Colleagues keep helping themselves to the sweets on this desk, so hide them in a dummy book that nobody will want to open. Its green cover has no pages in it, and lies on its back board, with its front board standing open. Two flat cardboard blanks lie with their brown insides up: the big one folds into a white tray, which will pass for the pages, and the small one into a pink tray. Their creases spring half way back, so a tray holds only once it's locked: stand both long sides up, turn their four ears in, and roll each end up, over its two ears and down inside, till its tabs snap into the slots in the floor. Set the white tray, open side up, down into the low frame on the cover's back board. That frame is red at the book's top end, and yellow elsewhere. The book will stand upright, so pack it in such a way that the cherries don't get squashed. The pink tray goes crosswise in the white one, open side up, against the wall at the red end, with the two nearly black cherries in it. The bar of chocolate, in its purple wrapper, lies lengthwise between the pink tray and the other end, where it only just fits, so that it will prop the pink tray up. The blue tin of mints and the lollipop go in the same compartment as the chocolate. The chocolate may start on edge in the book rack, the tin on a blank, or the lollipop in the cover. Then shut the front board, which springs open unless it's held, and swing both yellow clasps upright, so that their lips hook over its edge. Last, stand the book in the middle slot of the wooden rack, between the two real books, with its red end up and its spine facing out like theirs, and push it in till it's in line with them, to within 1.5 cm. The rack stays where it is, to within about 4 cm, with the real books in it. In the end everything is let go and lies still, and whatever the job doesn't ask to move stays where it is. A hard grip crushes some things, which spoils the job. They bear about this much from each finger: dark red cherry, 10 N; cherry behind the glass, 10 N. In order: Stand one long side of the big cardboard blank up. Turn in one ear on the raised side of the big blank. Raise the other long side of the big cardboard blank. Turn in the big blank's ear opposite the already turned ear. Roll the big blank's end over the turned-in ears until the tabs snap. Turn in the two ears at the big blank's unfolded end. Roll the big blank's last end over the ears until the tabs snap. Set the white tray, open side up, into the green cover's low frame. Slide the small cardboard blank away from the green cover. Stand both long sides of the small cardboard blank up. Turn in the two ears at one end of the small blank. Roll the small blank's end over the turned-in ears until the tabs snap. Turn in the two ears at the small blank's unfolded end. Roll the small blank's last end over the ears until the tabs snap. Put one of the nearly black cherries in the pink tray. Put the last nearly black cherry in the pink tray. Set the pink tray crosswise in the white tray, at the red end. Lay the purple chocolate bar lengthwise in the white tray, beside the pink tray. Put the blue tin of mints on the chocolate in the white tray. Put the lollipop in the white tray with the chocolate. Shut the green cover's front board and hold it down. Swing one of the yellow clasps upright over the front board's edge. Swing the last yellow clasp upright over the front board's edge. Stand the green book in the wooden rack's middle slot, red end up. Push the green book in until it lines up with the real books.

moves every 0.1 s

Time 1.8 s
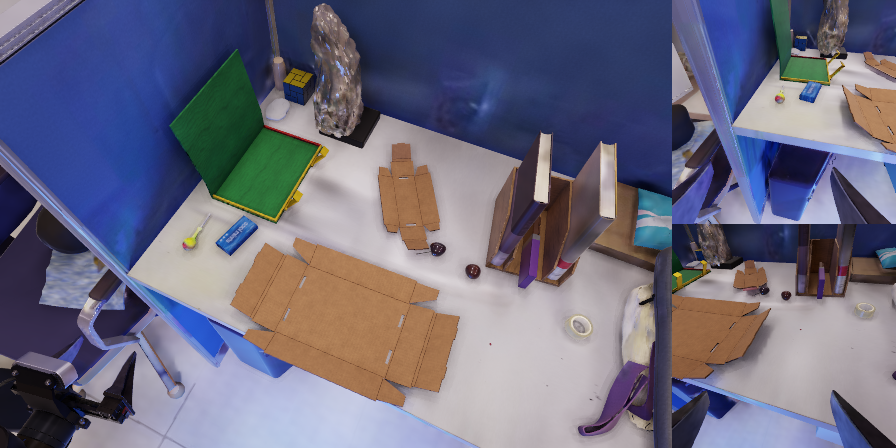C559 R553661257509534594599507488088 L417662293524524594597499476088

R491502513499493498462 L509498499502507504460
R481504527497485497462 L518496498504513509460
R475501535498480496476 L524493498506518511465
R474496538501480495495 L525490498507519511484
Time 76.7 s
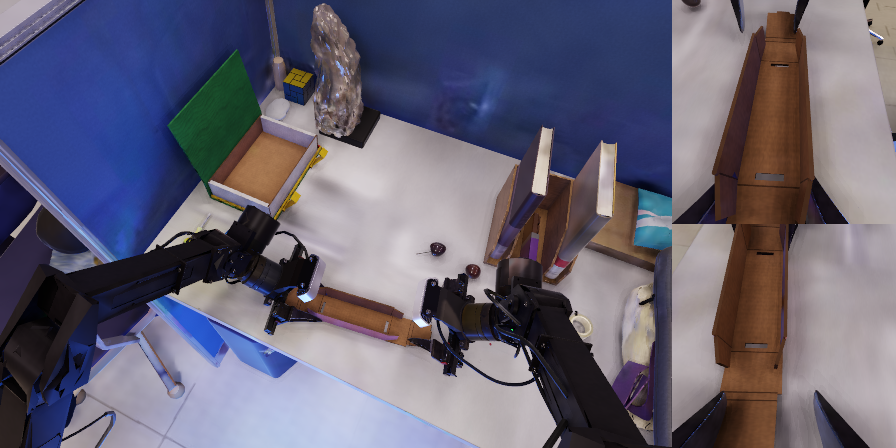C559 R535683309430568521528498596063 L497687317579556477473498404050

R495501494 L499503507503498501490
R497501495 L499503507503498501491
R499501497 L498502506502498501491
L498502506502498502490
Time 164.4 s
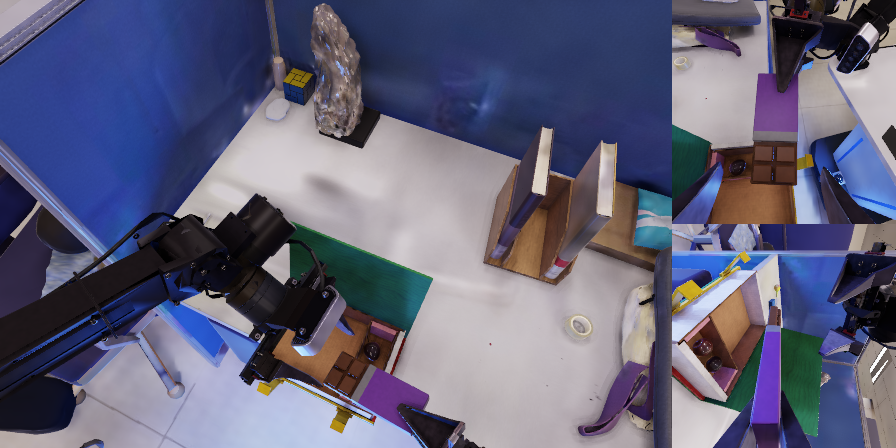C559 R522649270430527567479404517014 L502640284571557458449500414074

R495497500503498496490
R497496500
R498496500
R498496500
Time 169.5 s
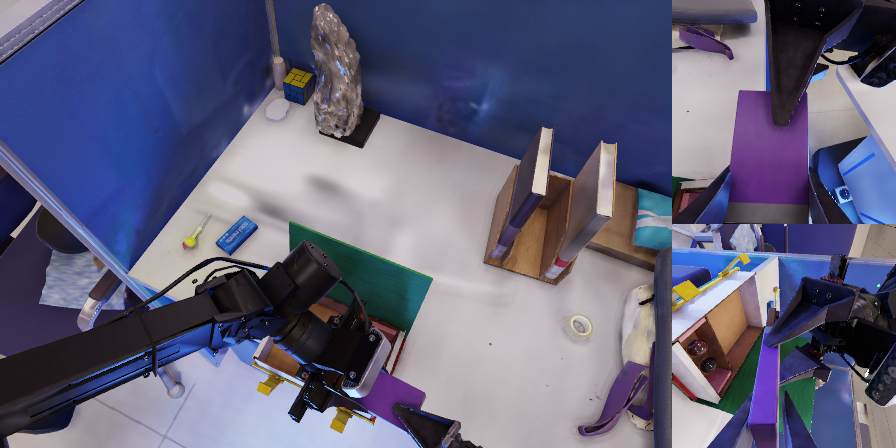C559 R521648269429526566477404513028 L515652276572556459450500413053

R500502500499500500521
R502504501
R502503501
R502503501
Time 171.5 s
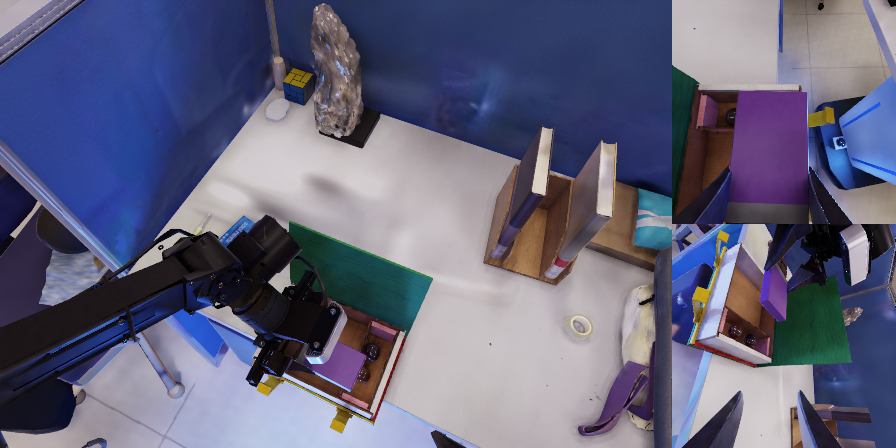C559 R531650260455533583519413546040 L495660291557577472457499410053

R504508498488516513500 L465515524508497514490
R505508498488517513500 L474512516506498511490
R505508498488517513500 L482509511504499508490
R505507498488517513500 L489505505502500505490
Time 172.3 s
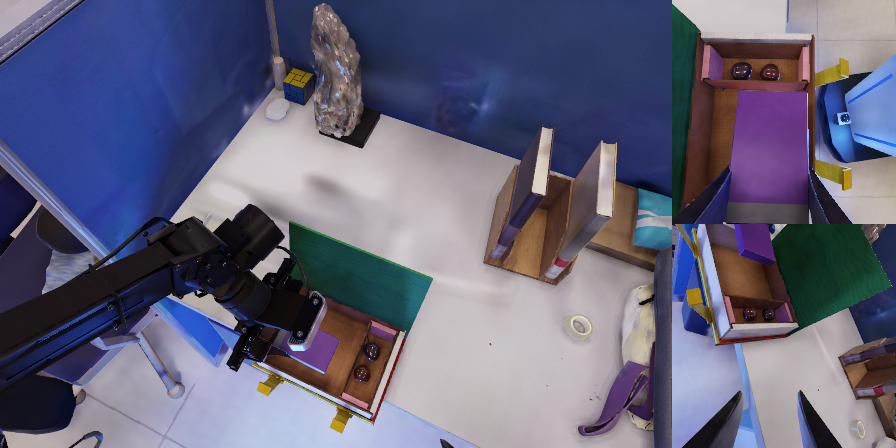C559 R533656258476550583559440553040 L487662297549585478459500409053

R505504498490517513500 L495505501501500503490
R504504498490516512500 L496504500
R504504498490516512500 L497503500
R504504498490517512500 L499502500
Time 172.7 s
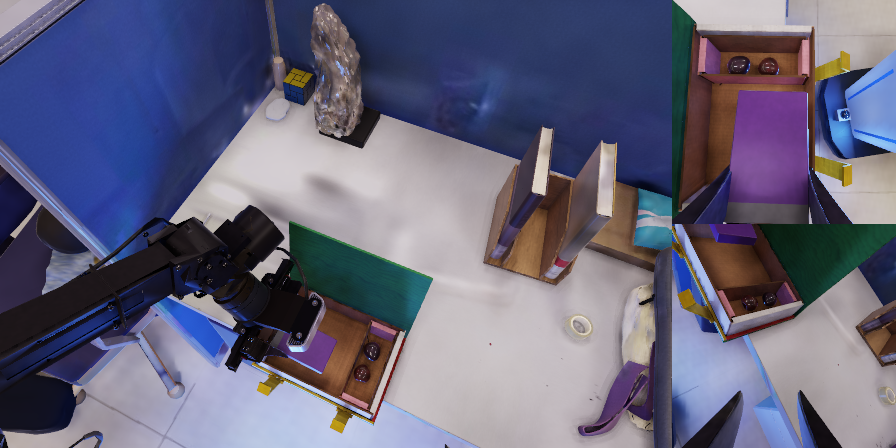C559 R533658257484559579576456548040 L486663297547586479459500409053

R504504498489517512500
R504504498490517512500
R504504498490517513500
R503505498490517512500
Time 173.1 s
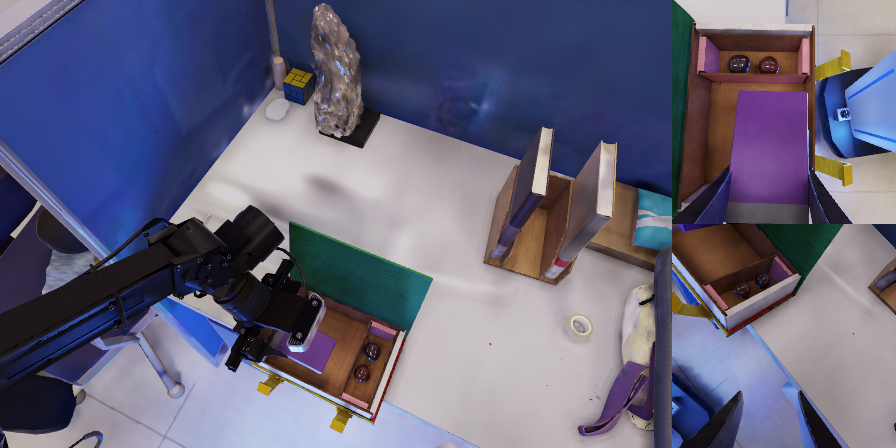C559 R534661256490569572589474536040 L486663297547586479459500409053

R503504498490517512500
R503504498490517512500
R503504498490517512500
R503504498491515511500
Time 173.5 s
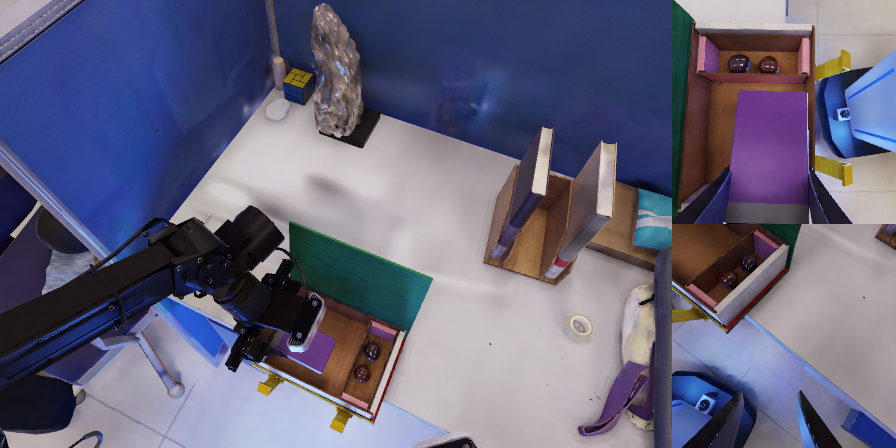C559 R535663255494577563597491520040 L486663297547586479459500409053

R502504498492513510500
R500502498494509507500
R500501499496506505500
R500499500499504503500
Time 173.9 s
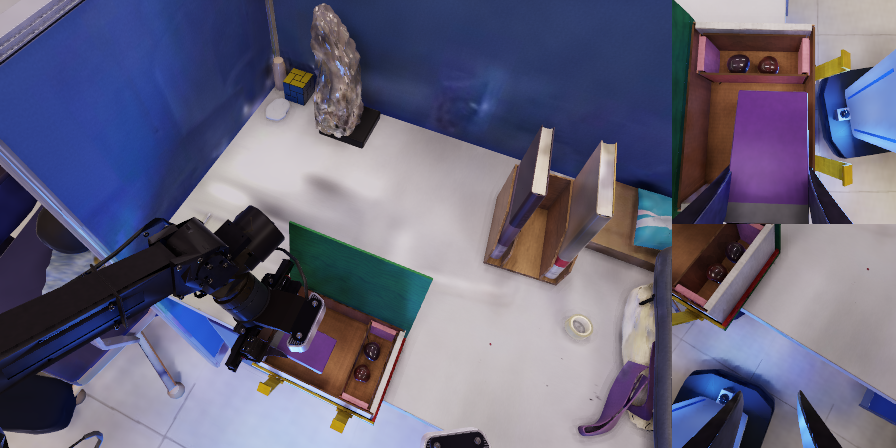C559 R536664254495582558599499510040 L486663297547586479459500409053

R500498501
R500498501
R500498501
R500498501
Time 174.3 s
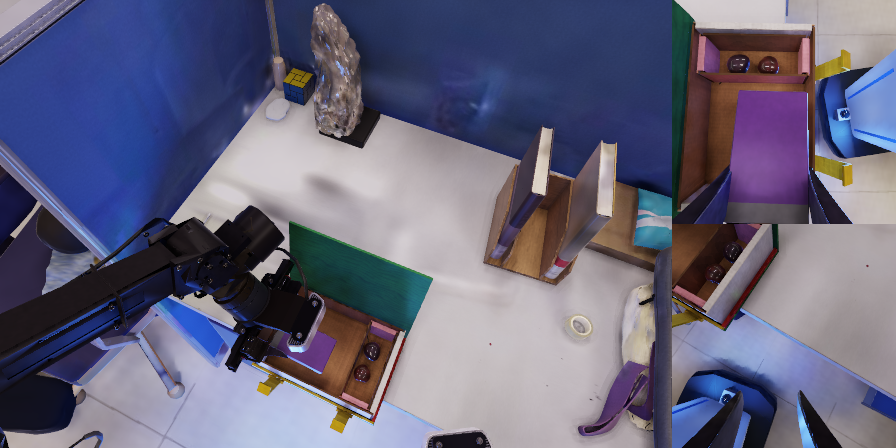C559 R536664254495582557600500509040 L486663297547586479459500409053

R500498501
hold
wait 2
L511510501
L522519502501499501490
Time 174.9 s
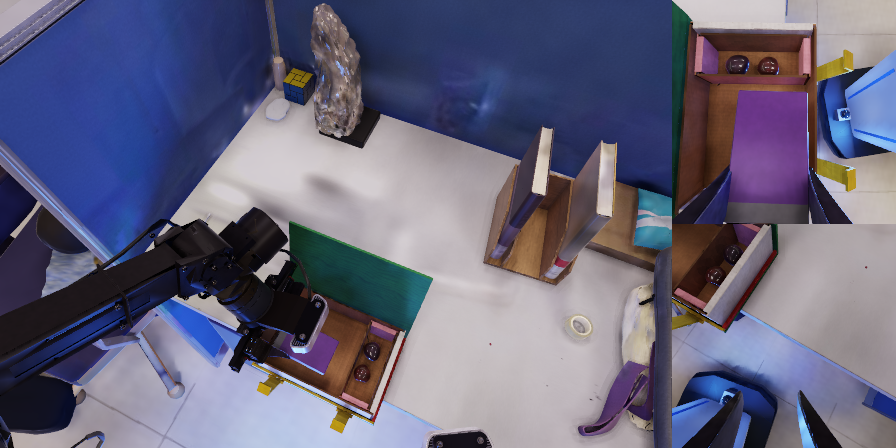C559 R536664254495581558600500509040 L488666297546586478459499409053

L519515502
L514512503
L511515504
L508513503
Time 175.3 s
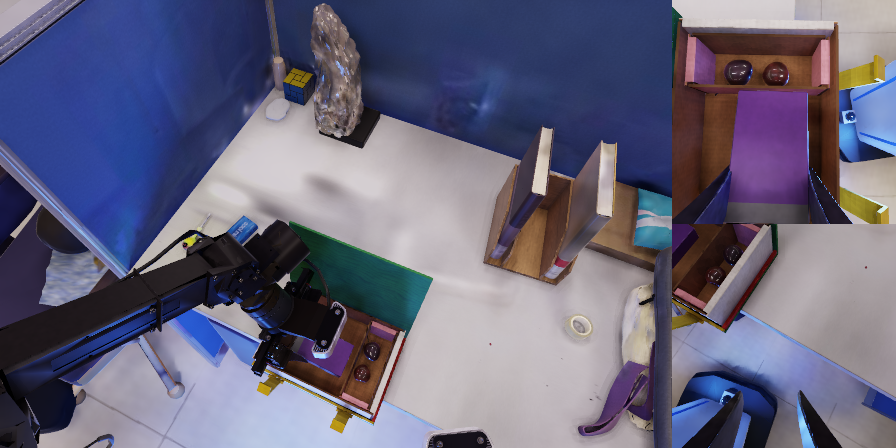C559 R536664254495581558600500509040 L493673297545587479459500409053

L506511500
L507510500
L505509500
L502509500
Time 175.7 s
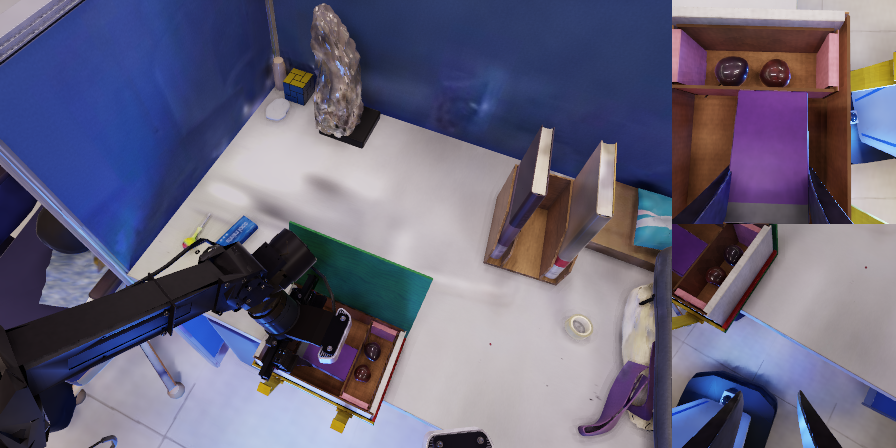C559 R536664254495581558600500509040 L494677296545587480459500409053

L502509501499499498490
L502509501
L502505501
L502503501
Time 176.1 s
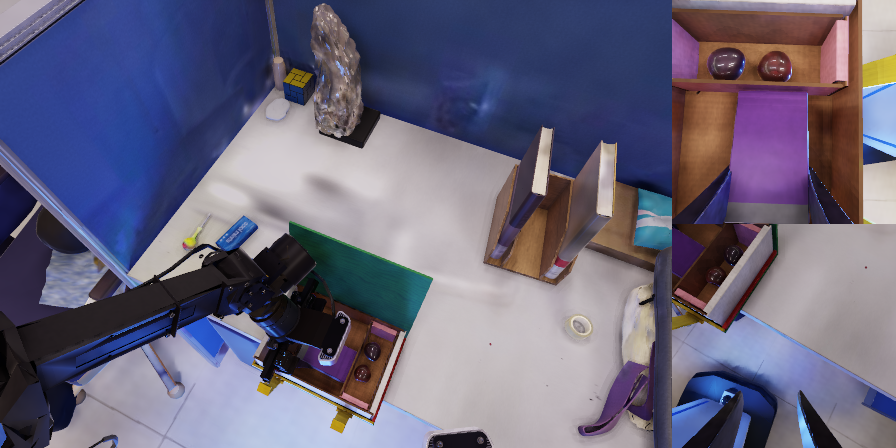C559 R536664254495581558600500509040 L494680297546587480460500408053

L502504501499500497490
L501506500499500497490
L502506500499500497490
L503504501499500497490
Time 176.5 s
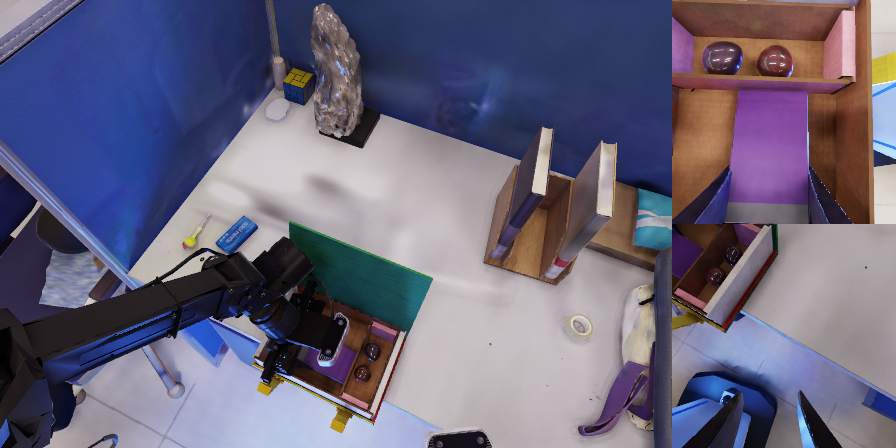C559 R536664254495581558600500509040 L494683297547586479460500408053

L502501501
hold
hold
hold
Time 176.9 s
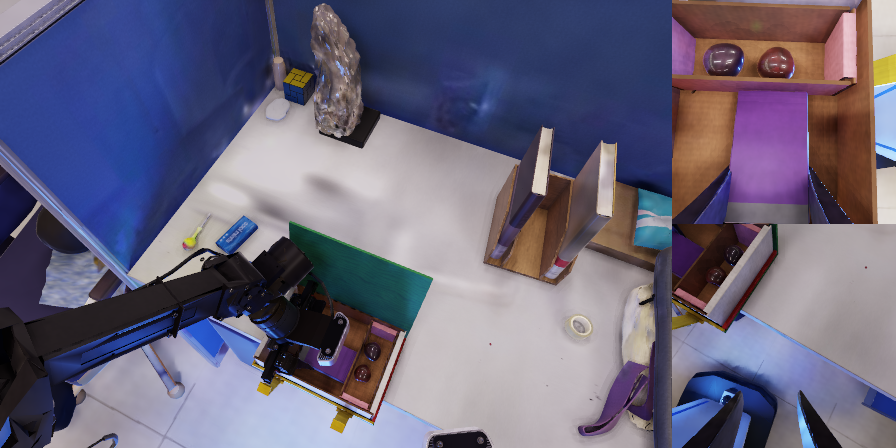C559 R536664254495581558600500509040 L494683297548585479460500408053

L500501500500500499514
L501500500500500499508
L501499501
L500499500
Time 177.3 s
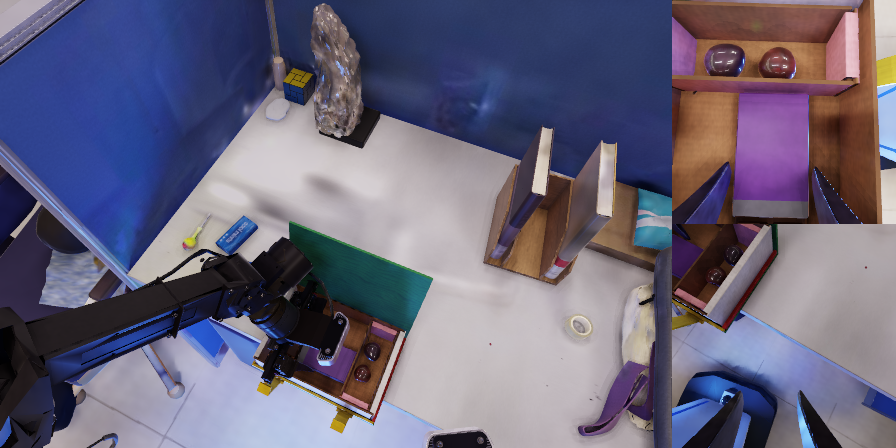C559 R536664254495581558600500509040 L495683297549585479460500408061

hold
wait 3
L497485499
L495471498
L492459499500499500500
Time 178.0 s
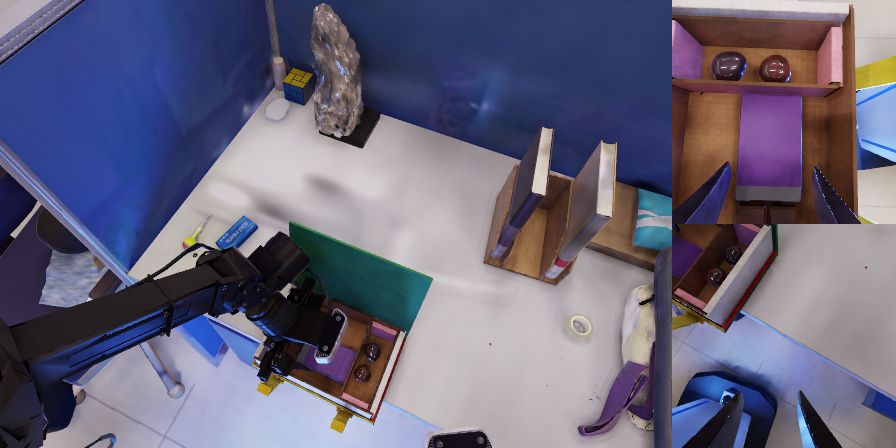C559 R536664254495581558600500509040 L494677296549585479461499408061

L490456500500497500500
L480472507499489501500
L472487515499482502500
L469497521500478503500
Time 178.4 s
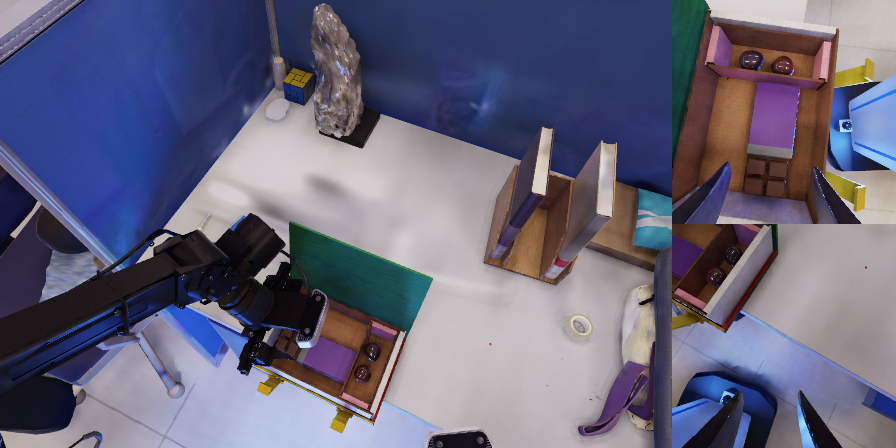C559 R536664254495581558600500509040 L488667298550585482470498405061

L470500524501477503500
L472500524501477502500
L472500525501476502500
L472500527501476503500
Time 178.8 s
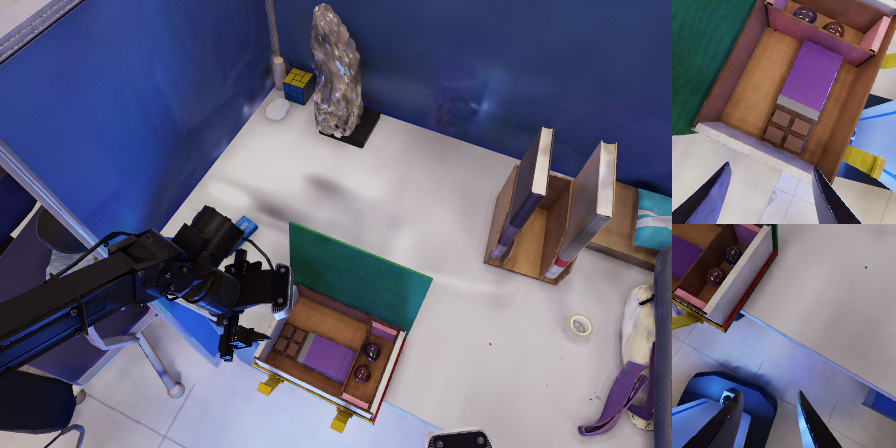C559 R536664254495581558600500509040 L476668306551586497499497400061

L473500528501476503500
L473501531501476503500
L474500533501477502500
L476500537501477502500
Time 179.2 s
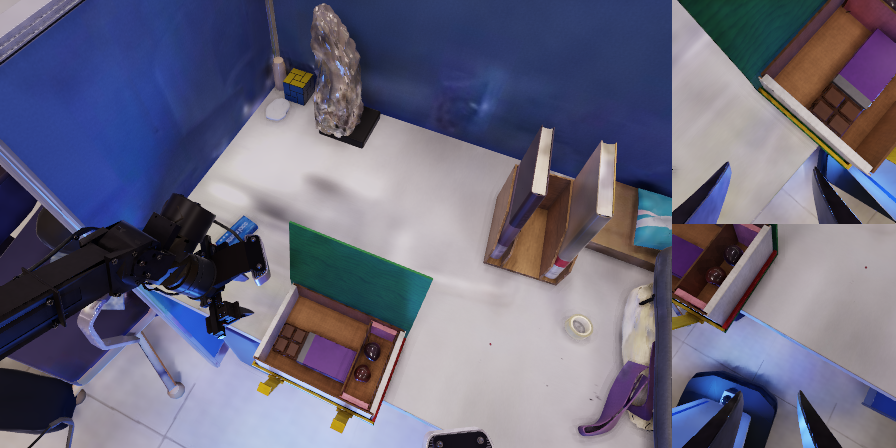C559 R536664254495581558600500509040 L464668317546588512531496405061

L477500540501476503500
L479501543501476503500
L478502544501476503500
L478501544501476503500
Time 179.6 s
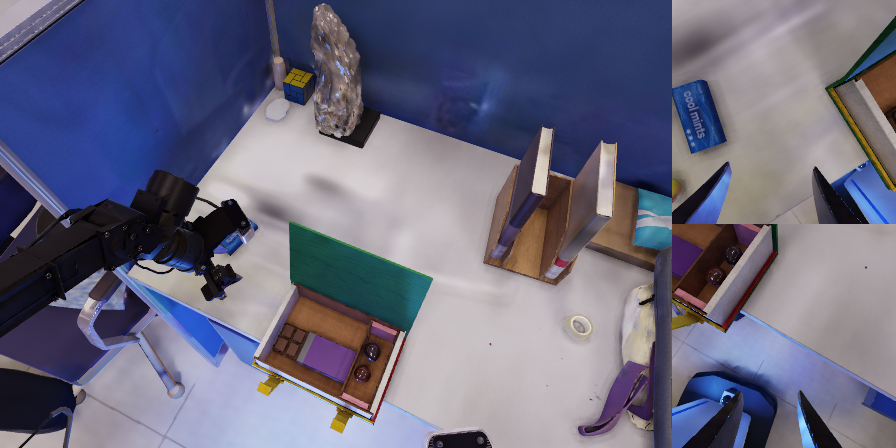C559 R536664254495581558600500509040 L456669332539589524557497418061

L478501544501476503500
L480501539501478503500
L481502534500480503500
L486501524500486503500
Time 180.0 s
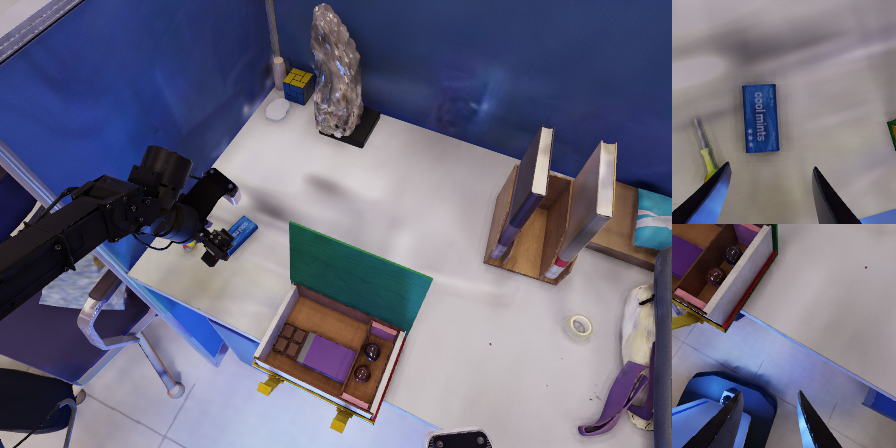C559 R536664254495581558600500509040 L449669345529590532575499434061

L490501516500490502500
L494500508501494502500
L496500505501497501500
L497500503
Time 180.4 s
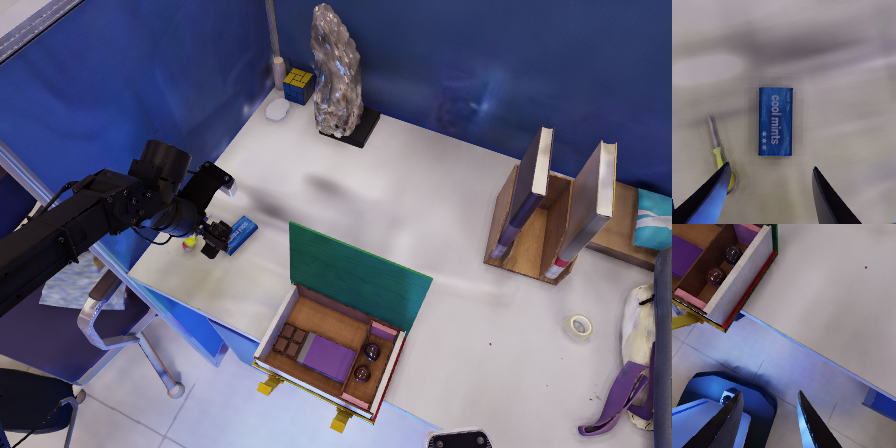C559 R536664254495581558600500509040 L448669348527590533579499439061

L498500503
L499500503
L499499503
L499499502
L499499502
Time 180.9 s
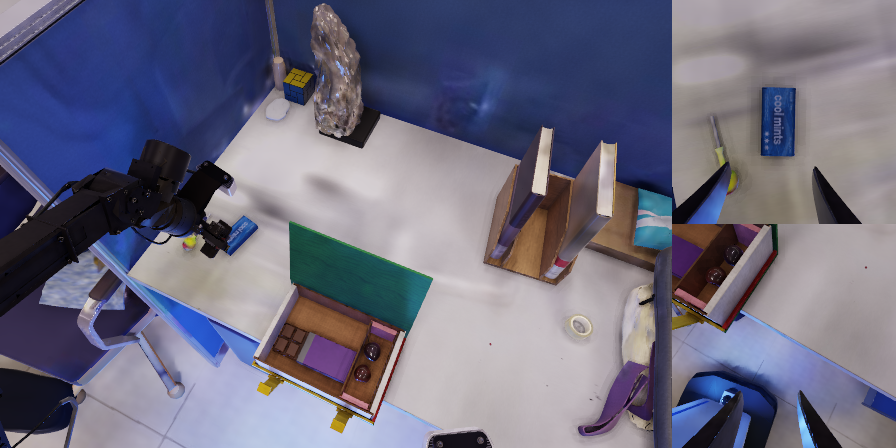C559 R536664254495581558600500509040 L447669348526590534579500439061

hold
hold
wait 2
L505513505
L509524508
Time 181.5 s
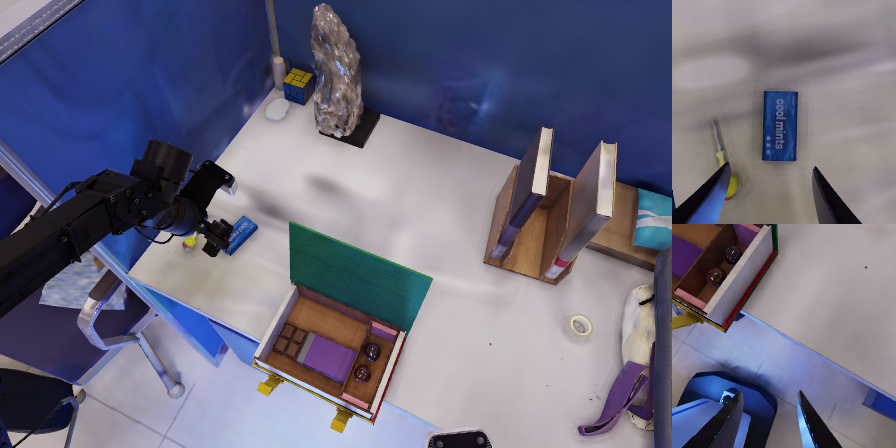C559 R536664254495581558600500509040 L448670349526590535580500439061

L508522507
L507518506
L506516507
L506517506
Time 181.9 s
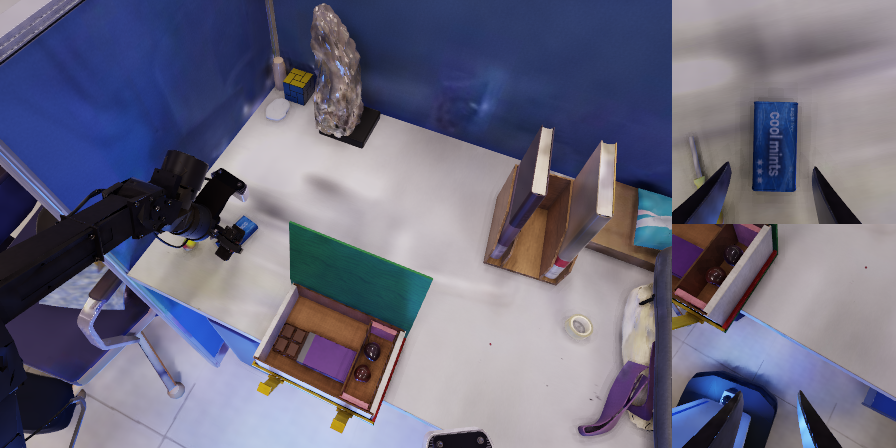C559 R536664254495581558600500509040 L451679352526590534580500439061

L505513505
L504509505
L504508504
L503507504
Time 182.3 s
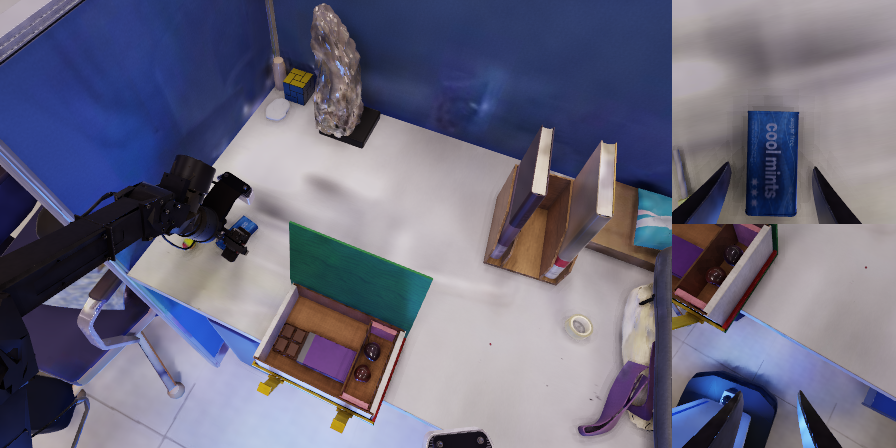C559 R536664254495581558600500509040 L452683353526590534580500439061

L503507503
L503507503
L503507503
L502504503
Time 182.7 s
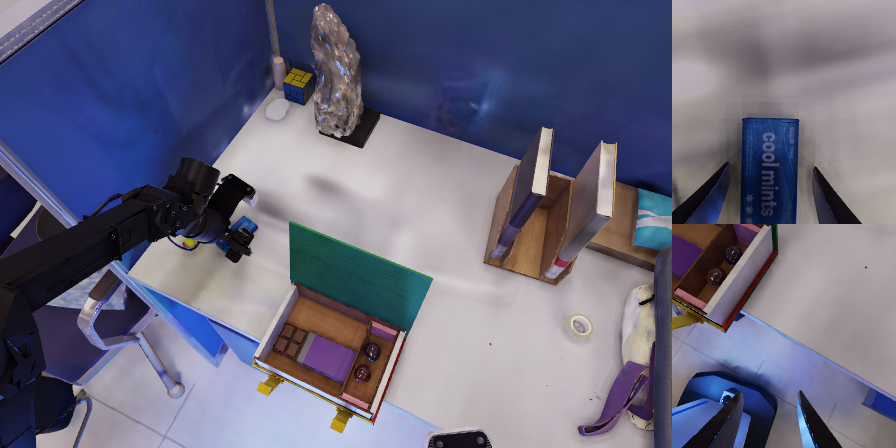C559 R536664254495581558600500509040 L453686354526590534580500439061

L501502502
hold
hold
hold
L500500500500500500466
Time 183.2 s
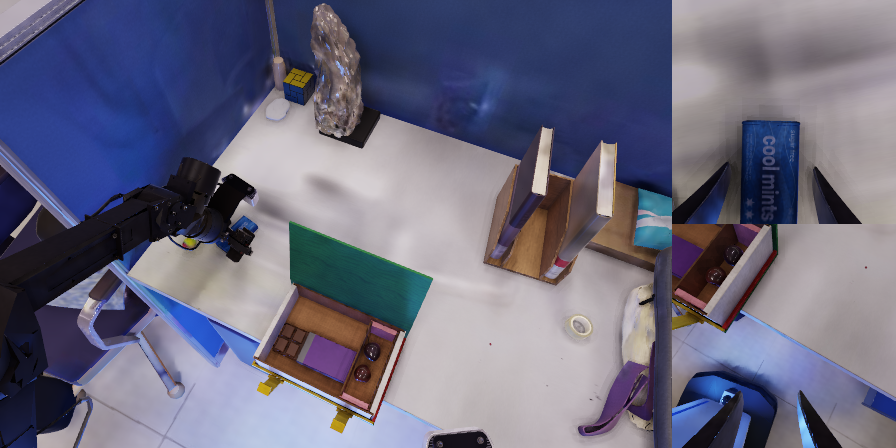C559 R536664254495581558600500509040 L453686354526590534580500439055

L500500500500500500466
L500500500500500500479
L500500500500500500488
L500500500500500500488
L500500500500500500488
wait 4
L500488499
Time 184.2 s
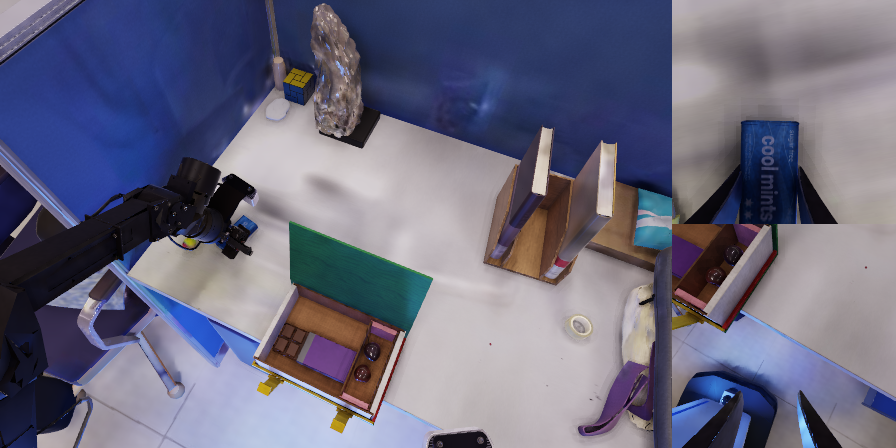C559 R536664254495581558600500509040 L453686354526590534580500439040

L500476499
L503469483500499500490
L507466468
L512471453500499500490
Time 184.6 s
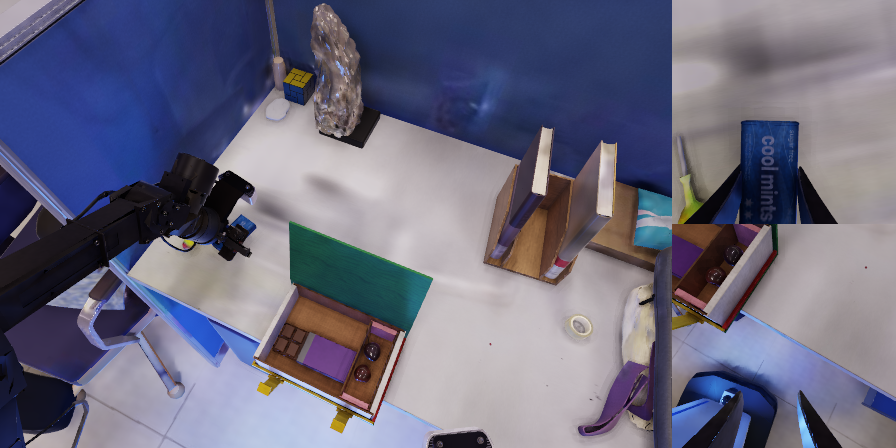C559 R536664254495581558600500509040 L455676347525590535580501440040

L513478447500498500490
L512481445500497500490
L512480447501496499490
L516482448501495499490
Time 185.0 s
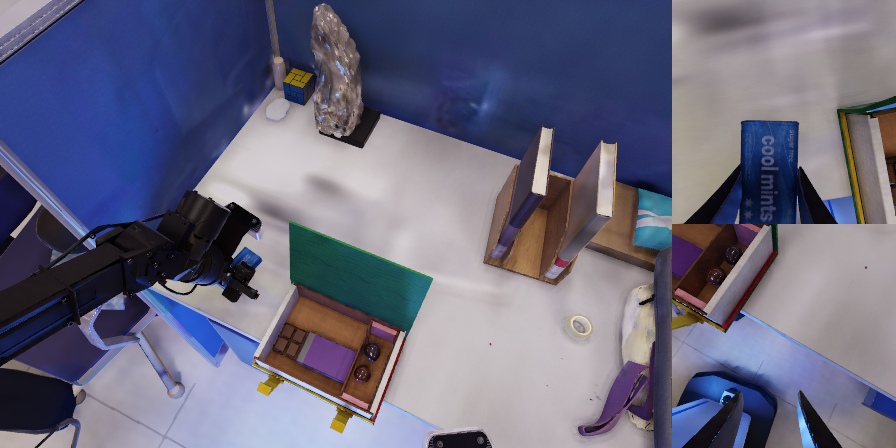C559 R536664254495581558600500509040 L461669326524590535581501442040

L520485449500493499490
L527492450500490499490
L530496452499488500490
L529499459499487500490
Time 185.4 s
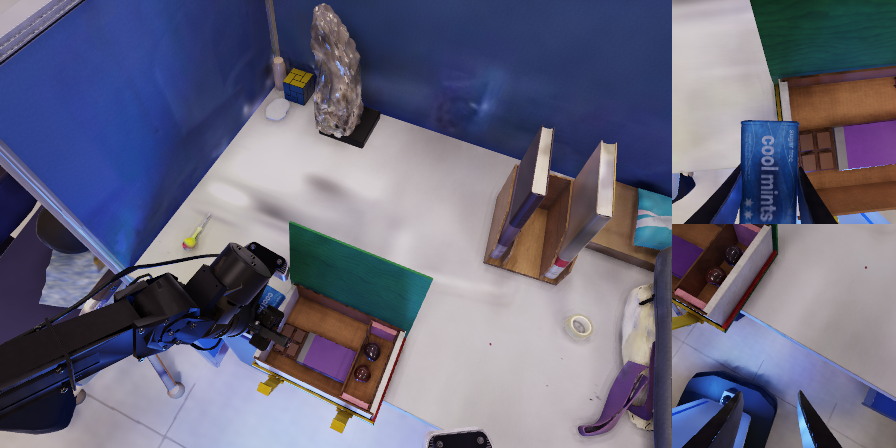C559 R536664254495581558600500509040 L474666306522590537586500449040

L525500466500487500490
L516500478501489500490
L509500487500492501490
L502499496500495501490
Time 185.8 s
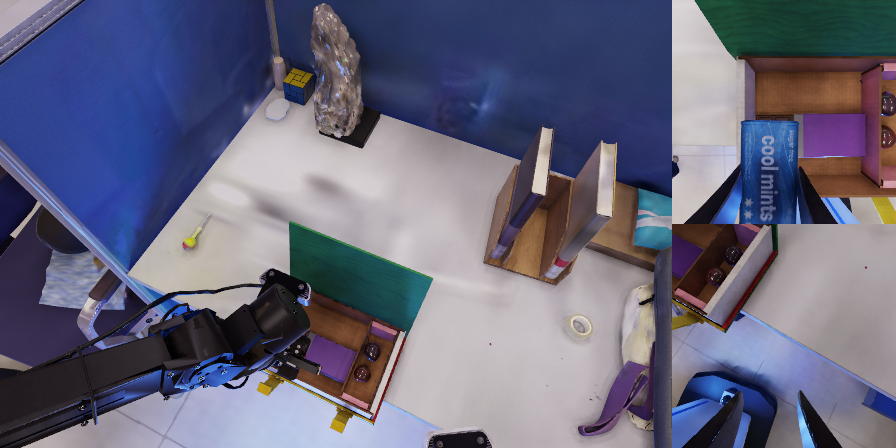C559 R536664254495581558600500509040 L481666298519590539591499458040

L498500501501497501490
L497500501
L498500501
L498500500
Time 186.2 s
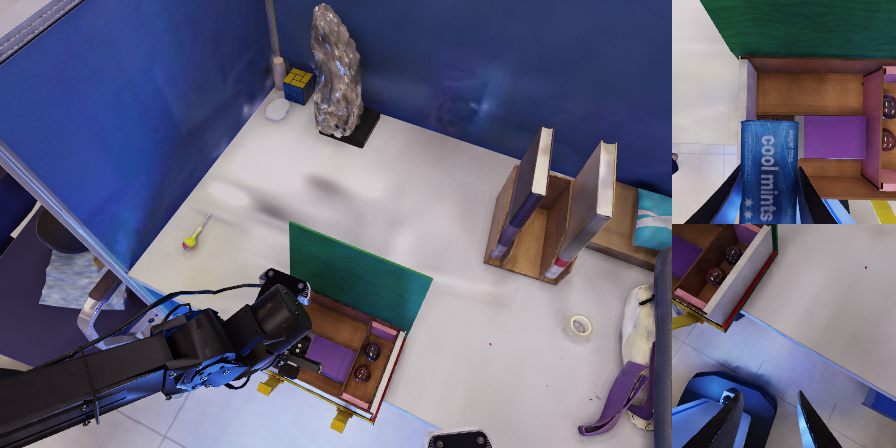C559 R536664254495581558600500509040 L481666298518590539591499459040

L498500500
L498500501
hold
hold
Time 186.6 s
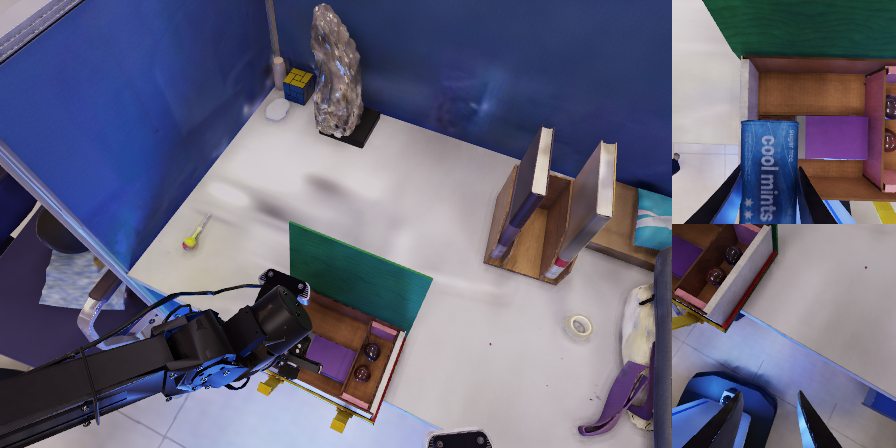C559 R536664254495581558600500509040 L481666298517590540591500460040

hold
L508510502
L516518503
L519521503
L514517502501501499490
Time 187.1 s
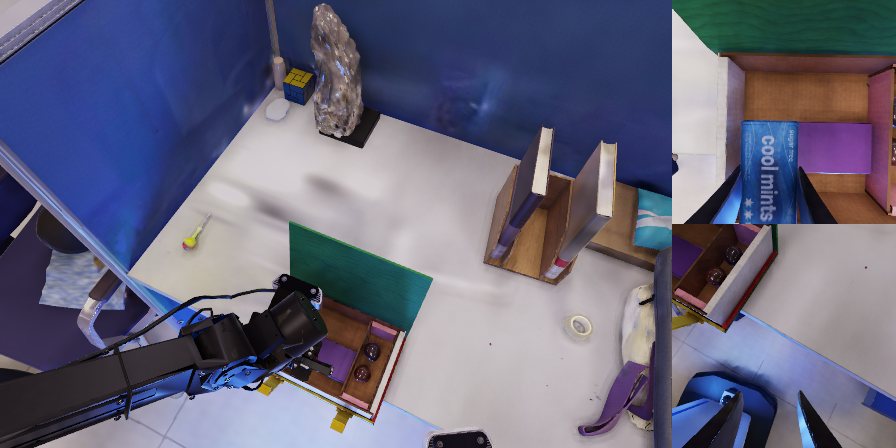C559 R536664254495581558600500509040 L485672299516590539591501459040

L509514503
L505514502
L504513501
L503510501
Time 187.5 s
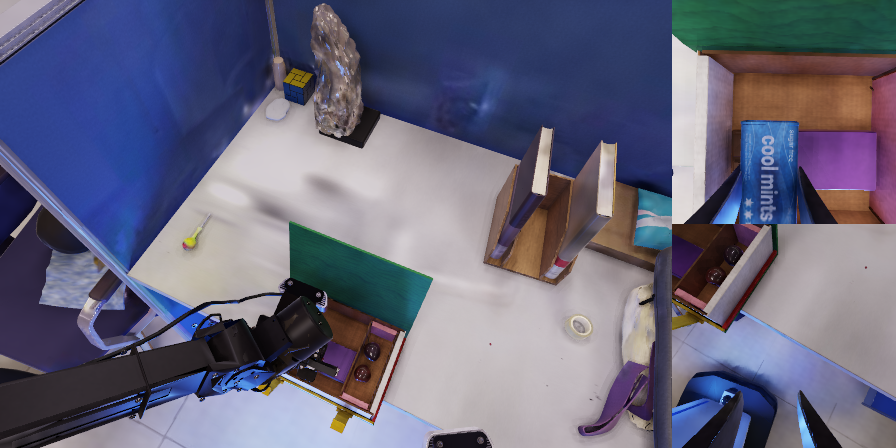C559 R536664254495581558600500509040 L487677299517590540591501459040

L503508501
L502509500
L501509500
L501509500
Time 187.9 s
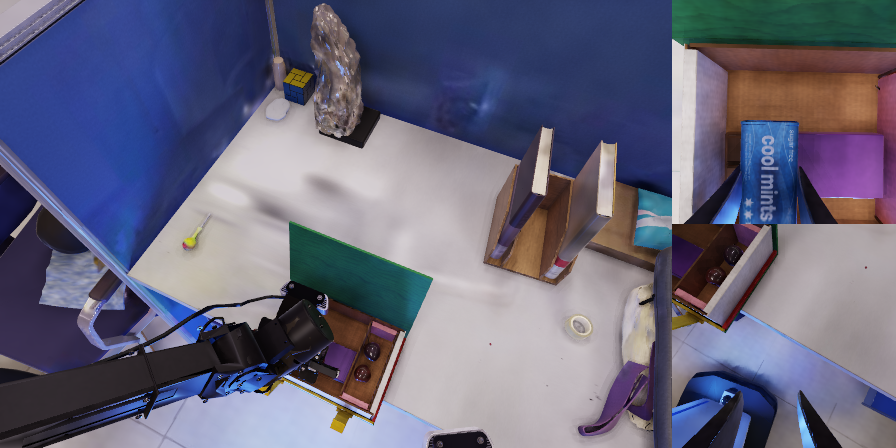C559 R536664254495581558600500509040 L487679299517590540591501460040

L501507501
L501504501
L501502501
L501502500
L501502500
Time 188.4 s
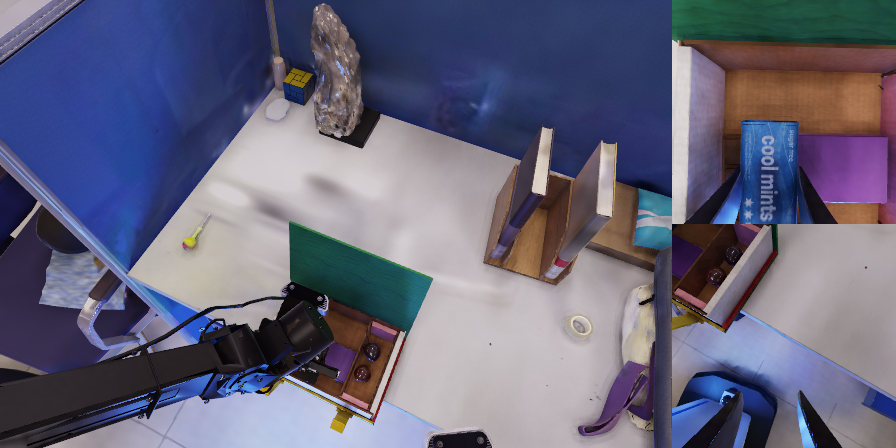C559 R536664254495581558600500509040 L487680300517590540591500460040

hold
hold
hold
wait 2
L500500500500500500514
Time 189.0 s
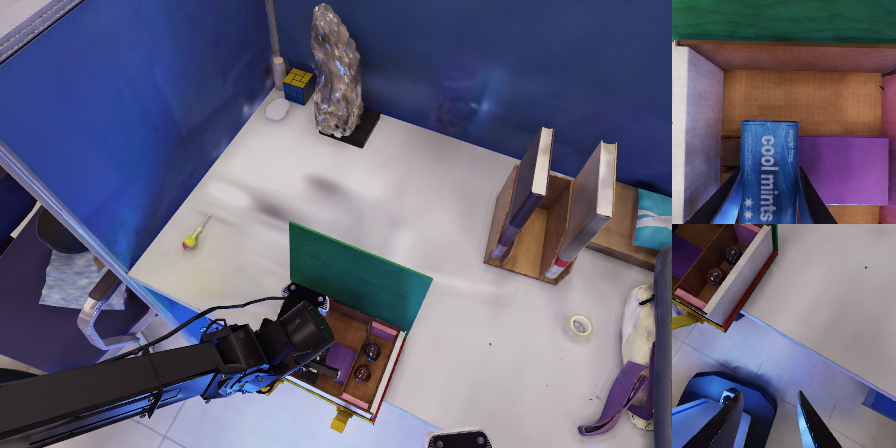C559 R536664254495581558600500509040 L487681300517590540591501459041

L500500500500500500508
L500500500500500500505
hold
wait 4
L498487497
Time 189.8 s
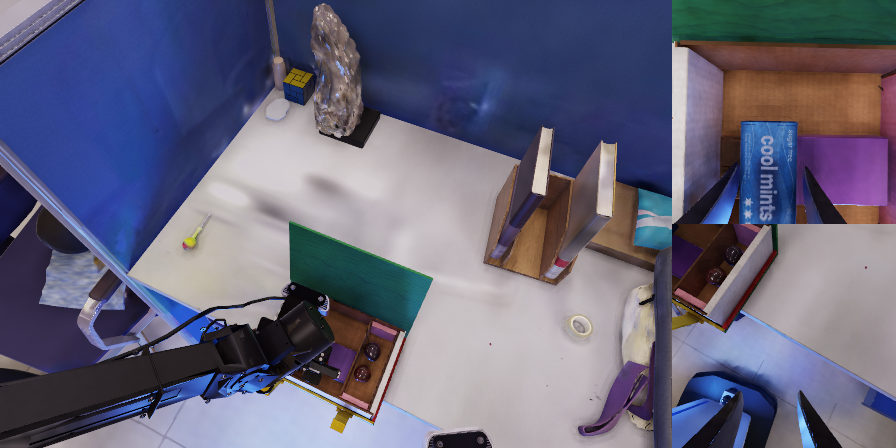C559 R536664254495581558600500509040 L487681300518590541591500459048

L497474495
L496463494
L496460494
L480472507501500503500
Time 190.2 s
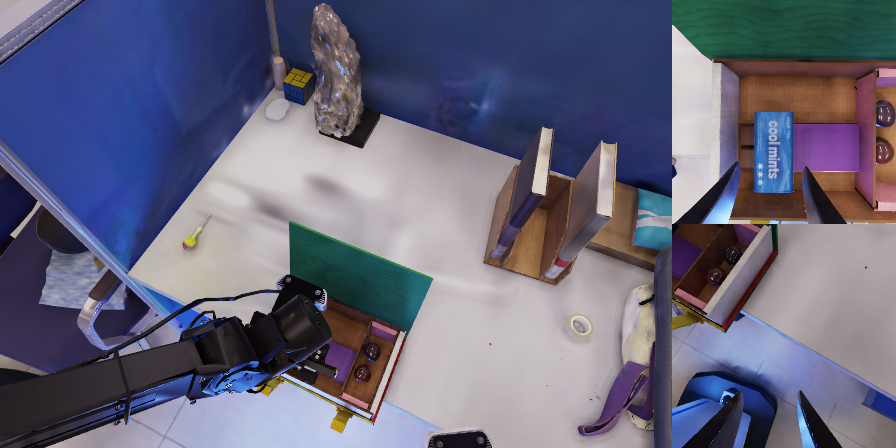C559 R536664254495581558600500509040 L486669298518590541591501458048

L465482521502500506500
L454493534503500509500
L452500538504502510500
L453503538504503510500
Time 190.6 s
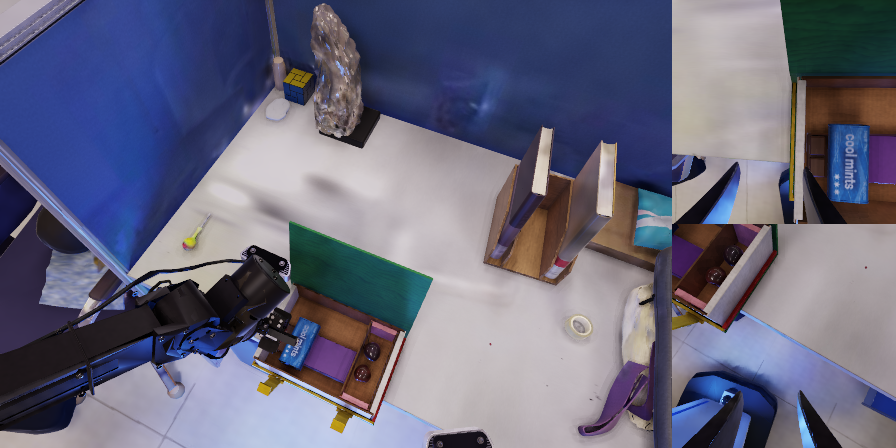C559 R536664254495581558600500509040 L469667310508590543591512459048

L454502539505503509500
L455500540505503508500
L455500541505503509500
L455501541505503509500
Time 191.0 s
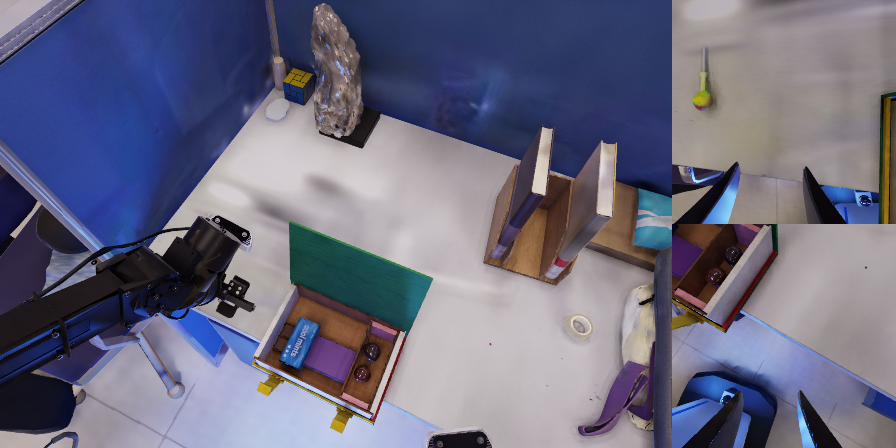C559 R536664254495581558600500509040 L450668325498588548588524459048

L456502540505503509500
L460504536504503508500
L464503533504503508500
L476501523503503505500
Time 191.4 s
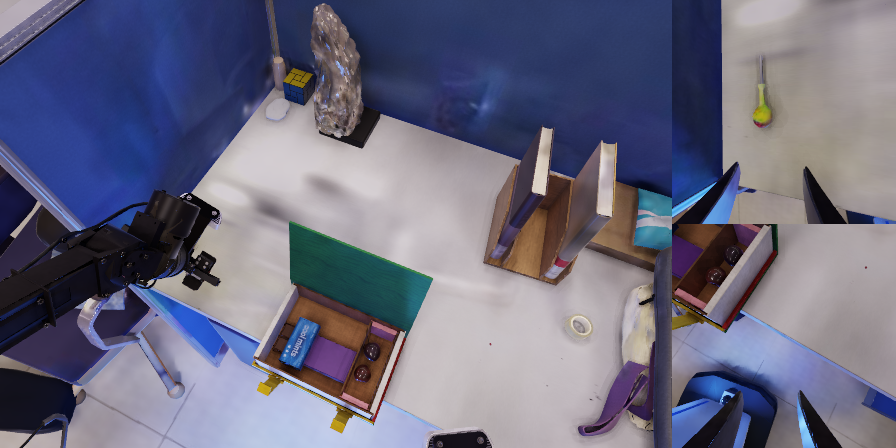C559 R536664254495581558600500509040 L434670337490585551584535458048

L486500516502502503500
L496498509
L500498505
L501498502
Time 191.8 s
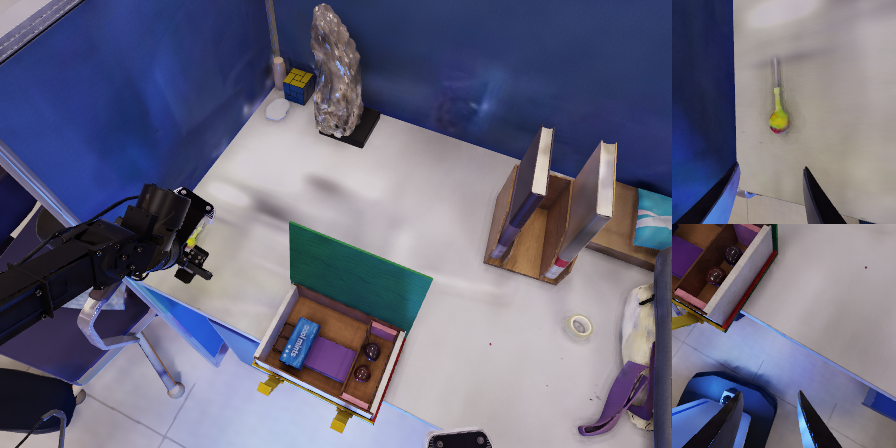C559 R536664254495581558600500509040 L432670340488585552582538457048

L501498502
L501499501
L501499501
L502499501
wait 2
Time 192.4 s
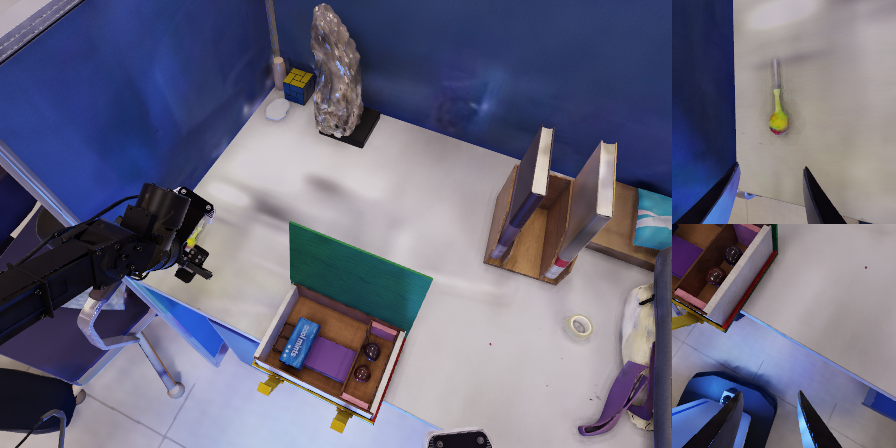C559 R536664254495581558600500509040 L432670340489585552582537457048

L499506504498497495489
L497512507496494490489
L495521511494492488494
L496523511495492490500
